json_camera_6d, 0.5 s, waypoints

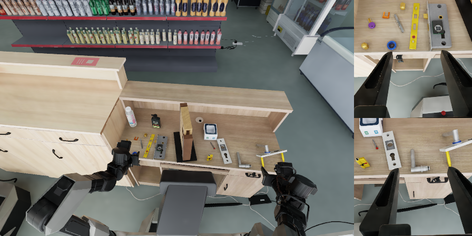R 407 227 709, 10 -37 92, 99 8 -7, 51. L -224 176 820, 8 -27 96, 99 9 -6, 51. Camera 1013, 0 -65 -76
{"right": {"position": [0.407, 0.227, 0.709], "rotation": [0.049, -0.925, -0.378, 0.994, 0.082, -0.072], "gripper": 0.051}, "left": {"position": [-0.224, 0.176, 0.820], "rotation": [0.068, -0.959, -0.275, 0.994, 0.087, -0.059], "gripper": 0.051}}

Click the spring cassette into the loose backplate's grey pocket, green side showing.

{"right": {"position": [0.407, 0.227, 0.709], "rotation": [0.050, -0.925, -0.377, 0.994, 0.083, -0.072], "gripper": 0.050}, "left": {"position": [-0.145, 0.186, 0.999], "rotation": [0.098, -0.995, 0.024, 0.995, 0.097, -0.017], "gripper": 0.050}}
